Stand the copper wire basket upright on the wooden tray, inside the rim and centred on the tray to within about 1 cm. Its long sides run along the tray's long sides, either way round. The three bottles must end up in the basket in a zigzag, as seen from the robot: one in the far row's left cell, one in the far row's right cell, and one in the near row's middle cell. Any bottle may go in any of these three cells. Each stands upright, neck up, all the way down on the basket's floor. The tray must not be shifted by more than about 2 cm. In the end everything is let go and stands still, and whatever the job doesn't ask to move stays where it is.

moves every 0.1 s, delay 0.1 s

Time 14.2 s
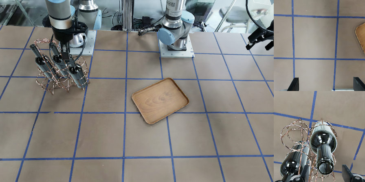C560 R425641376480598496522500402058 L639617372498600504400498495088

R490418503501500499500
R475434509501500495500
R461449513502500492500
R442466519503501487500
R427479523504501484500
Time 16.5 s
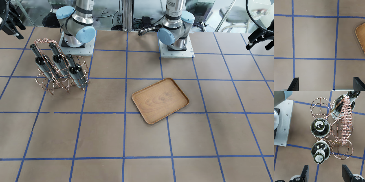C560 R380623388512599503522500402059 L639617372498600504400498495088

R499551508
R499565507
R499574506
R500569502
R501562498
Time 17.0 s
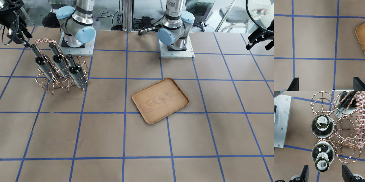C560 R380638390512599503522500402059 L639617372498600504400498495088

R502546495
R502533494
R502520495
R502511496
R502505497500500500460
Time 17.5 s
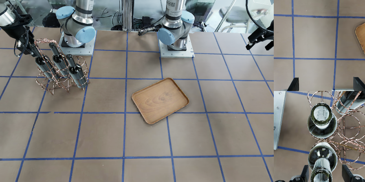C560 R380651389511599503522500402059 L639617372498600504400498495088

R501502498500500500460
R501500499500500500460
hold
R501500500500500500460
R501500500500500500469
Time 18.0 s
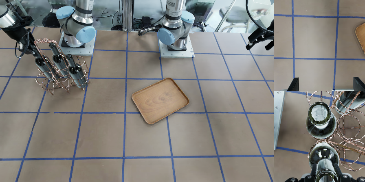C560 R380652388511599503522501402031 L639617372498600504400498495088

R500500500500500500470
R500500500500500500470
R500493500
R500487500
R500468500
R499451499
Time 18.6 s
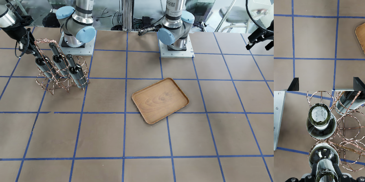C560 R381651389512599503522501402031 L639617372498600504400498495088

R499432500
R499418500
R500417500
R500420500
R501433491
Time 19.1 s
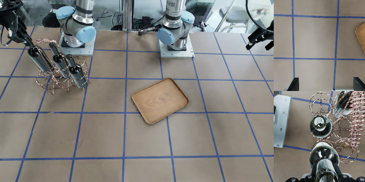C560 R381632388512599503522501402031 L639617372498600504400498495088

R501445483
R503462467
R505476454
R509487447
R513493444
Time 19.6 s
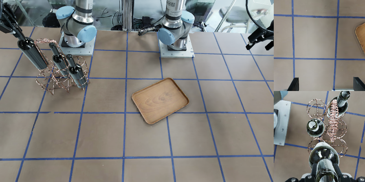C560 R381617382512599503522501402031 L639617372498600504400498495088

R513503451
R512511459
R509514472
R506514482
R503510490
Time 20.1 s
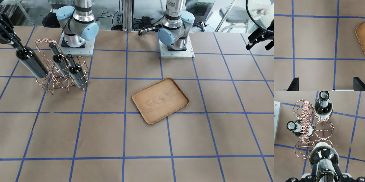C560 R385618368512599503522501402031 L639617372498600504400498495088

R501507495
R500504498
R500502499
hold
hold
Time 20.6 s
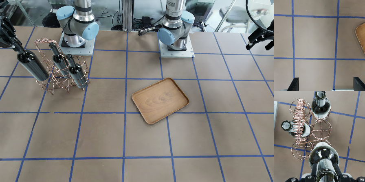C560 R385620366511599503522501402031 L639617372498600504400498495088

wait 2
R499504502
R499509504
R499523504
R499535503
R499550502
R499561501
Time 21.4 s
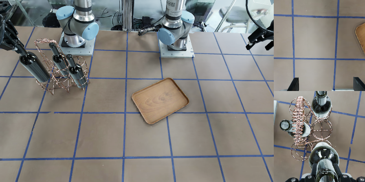C560 R385625367512599503522501402031 L639617372498600504400498495088

R499565501
R499567501
R500559501
R500551501
R500538501
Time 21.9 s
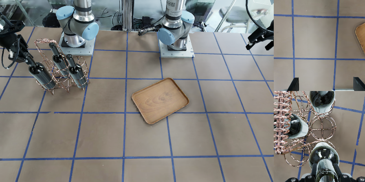C560 R385644367511599503522501402031 L639617372498600504400498495088

R500527501
R500516500500500500528
R500509500500500500528
R499504500500500500528
R499502500500500500528
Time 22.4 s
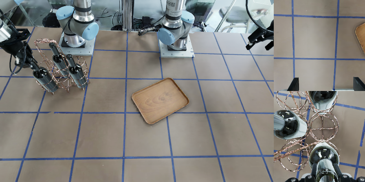C560 R385652367511599503522501402033 L639617372498600504400498495088

R500501500500500500523
R500501500500500500508
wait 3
R500493500
R500487500
R500469500
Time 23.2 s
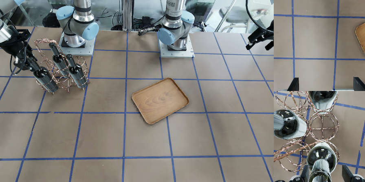C560 R385652367512599503522501402059 L639617372498600504400498495088

R499451500
R499433500
R499419500499500501500
R502416502
R505418505
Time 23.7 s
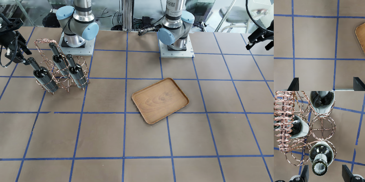C560 R385637367512599503522501402059 L639617372498600504400498495088

R517431514499500502500
R527443523
R539461532
R547476539
R546486538500500502500
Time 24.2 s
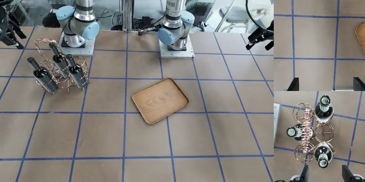C560 R390618372510599502522500402059 L639617372498600504400498495088

R543494536
R533498528
R524499521
R515500513
R509500508
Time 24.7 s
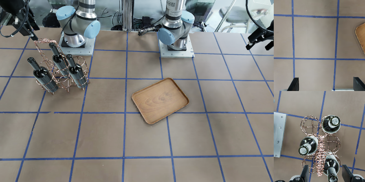C560 R402616381509600502522500402059 L639617372498600504400498495088

R505500504
R502499503
R501499502
hold
hold
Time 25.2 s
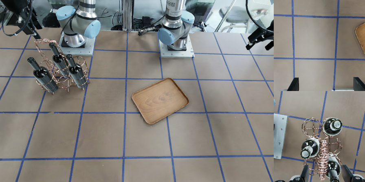C560 R403616383509600502522500402059 L639617372498600504400498495088

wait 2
R500505499
R500511499
R501525499
R501537499
R501541499
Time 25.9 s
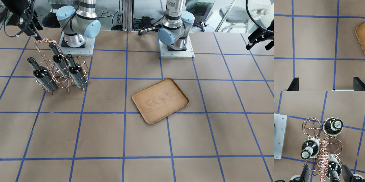C560 R404618383509600503522501402059 L639617372498600504400498495088

R501541500
R501533500
R501525500
R501516500
R500509500
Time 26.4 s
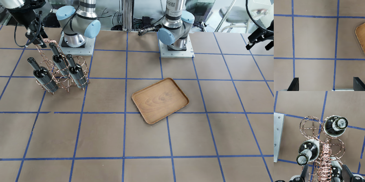C560 R404629383509600503522501402059 L639617372498600504400498495088

R500505499500500500460
R500502499500500500460
R500501499500500500460
hold
R500501500500500500460
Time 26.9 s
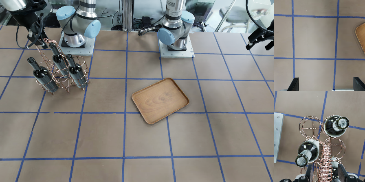C560 R404630383509600502522501402039 L639617372498600504400498495088

R500501500500500500469
R500500500500500500481
R500500500500500500481
R500500500500500500481
R500495500
R500491500
R501479500
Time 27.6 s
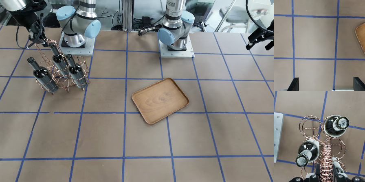C560 R404630383508600503522501402020 L639617372498600504400498495088

R501468499
R509464497499499500490
R517465495
R531474493499498500490
R542482491499497500490
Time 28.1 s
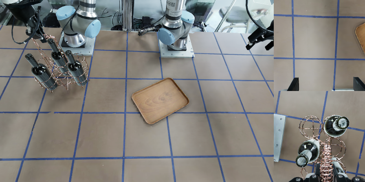C560 R406623382509600503522501403020 L639617372498600504400498495088

R559489487499496500490
R574493485499495500490
R591495481499495500490
R603496479499494500490
R613496477499494500490
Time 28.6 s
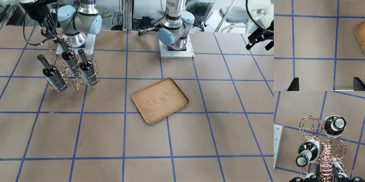C560 R424620379508600503526501404020 L639617372498600504400498495088

R618497476499493500490
R621497476499493500490
R622497476499493500490
R623497477499493500490
R623497477499493500490
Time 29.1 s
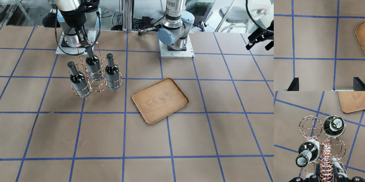C560 R462620371508600504534501406020 L639617372498600504400498495088

R624497476499493500490
R624498476499492500490
R624498476499492500490
R623498476499492499490
R621498477499493499490
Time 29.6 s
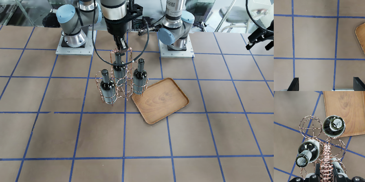C560 R495620364507600504540501408020 L639617372498600504400498495088

R619498478500493499490
R611498479500494499490
R602497481500494500490
R587497484499495500490
R574497486499496500490
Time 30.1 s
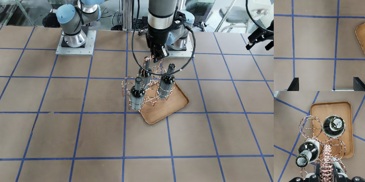C560 R532620357507600505547501412020 L639617372498600504400498495088

R558501489499497500490
R545504492
R530507495
R519508497
R510505498
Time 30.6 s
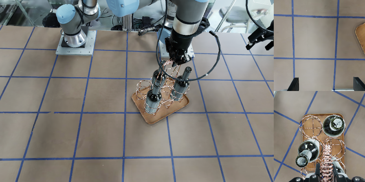C560 R547622354506600505549501413020 L639617372498600504400498495088

R505502498
R503499498
R502497499
R501497499
R501497499
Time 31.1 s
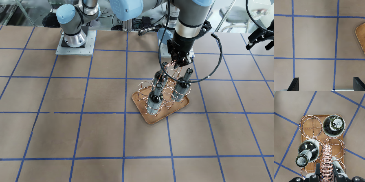C560 R548623354507600505549501413020 L639617372498600504400498495088

R500498500
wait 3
R500503502500499500490
R501507503
R501514503
R501520502
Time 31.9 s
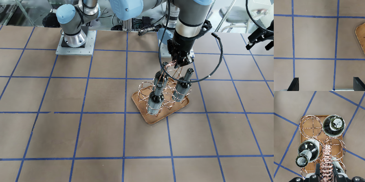C560 R548623354507600504550500413020 L639617372498600504400498495088

R501520502
R500518501
R500513501
R500508501
R500505500
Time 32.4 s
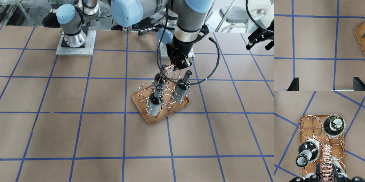C560 R549629354507600504550500413020 L639617372498600504400498495088

R500502500
hold
hold
R500500500500500500540
R500500500500500500540
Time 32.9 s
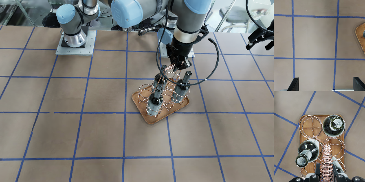C560 R549629354507600504550500413020 L639617372498600504400498495088

R499492500500500500540
R498485500500500500540
R494465501501500500540
R491448502501500500540
R487442504501500500530
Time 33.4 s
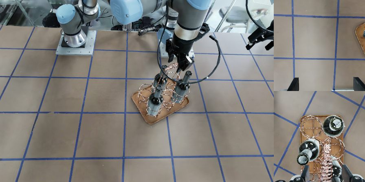C560 R548625354507600504550500414059 L639617372498600504400498495088

R484442506501500500528
R485455506500500500522
R487466505500500500509
R491479503
R495488502
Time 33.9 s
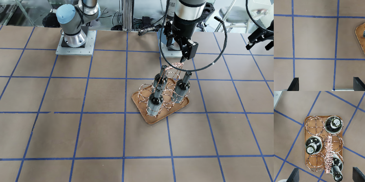C560 R544610356508600504550500414088 L639617372498600504400498495088

R497495501
R498498500
hold
hold
hold
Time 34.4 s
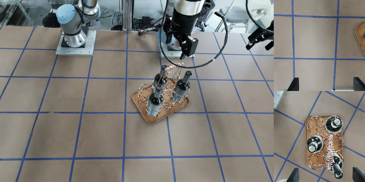C560 R544607356508600504550500414088 L639617372498600504400498495088

hold
hold
hold
hold
hold
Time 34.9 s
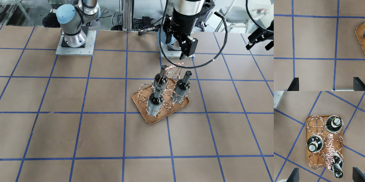C560 R543607356508600504550500414088 L639617372498600504400498495088

hold
hold
hold
hold
hold
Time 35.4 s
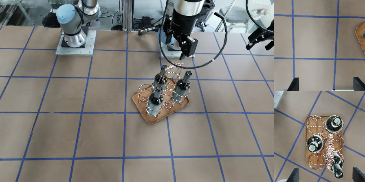C560 R543608356507600504550500414088 L639617372498600504400498495088

done
